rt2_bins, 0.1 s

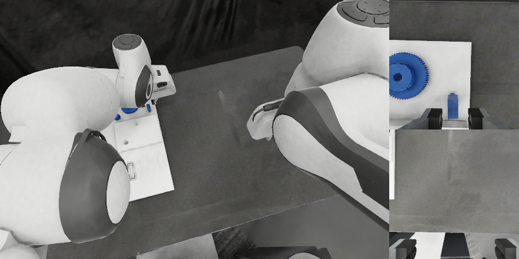R 325 -249 316, -4 -1 -100, -1 -100 1, 77. L 649 31 55, 0 0 -100, -1 -100 0, 24. Camera 167 8 790, 41 -12 -90, -30 -95 -1

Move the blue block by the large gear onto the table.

0 128 128 128 128 128 128 1 128 128 128 128 128 128 175
